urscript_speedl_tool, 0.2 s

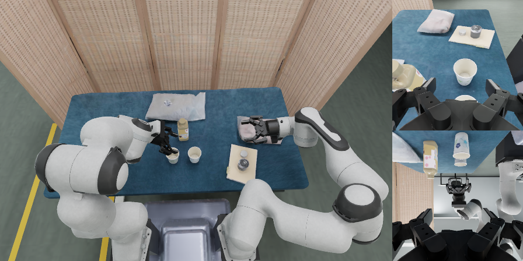R 239 959 577, -98 17 -4, 4 1 -100, 85. L -88 1057 557, 74 67 5, 5 2 -100, 85. Camera 1225, 1 86 52, 100 -1 0

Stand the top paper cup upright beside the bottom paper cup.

speedl(in_tool([0.000, 0.000, 0.000, 0.00, 0.00, 0.00]), a=5) # right
rq_move(0) # right
speedl(in_tool([-0.020, 0.002, -0.068, 0.00, 0.00, 0.00]), a=5) # left
rq_move(1) # left
